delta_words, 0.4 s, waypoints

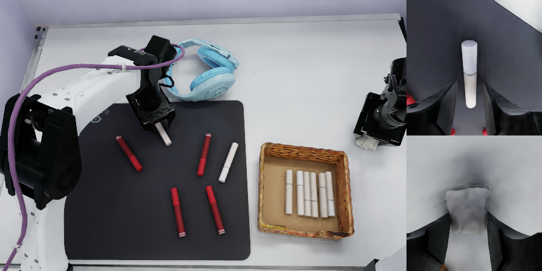R 385 719 347, 18 92 34, 92 -3 -40, 48. L -147 714 388, -11 98 16, 87 2 49, 34. Camera 737, -4 89 45, 100 4 0

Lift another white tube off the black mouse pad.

R left 2 up 2 away 5 tipaway 1 ccw 1 close 11 L down 1 away 1 tipaway 0 open 1
